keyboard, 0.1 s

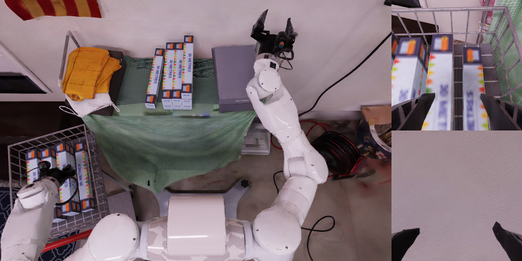R 272 644 671, 25 -16 95, 94 29 -20, 88. L -547 1007 242, -18 78 60, 96 0 28, 57. Camera 1024, 0 93 38, 100 0 0

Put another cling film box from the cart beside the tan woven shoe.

L> a4 f4 s3 x1
